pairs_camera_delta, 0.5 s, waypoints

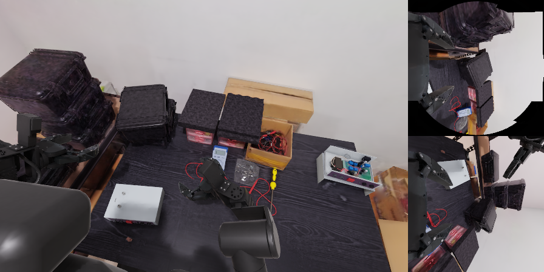R -53 121 687, -65 -20 74, 63 -68 37, 108. L -396 16 651, 28 -27 92, 93 30 -20, 108. Camera 861, 0 -59 -81

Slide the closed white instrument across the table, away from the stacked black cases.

R: position x=-172 y=+74 z=+28 rotation rx=-6.1 ry=-9.0 rz=-20.1
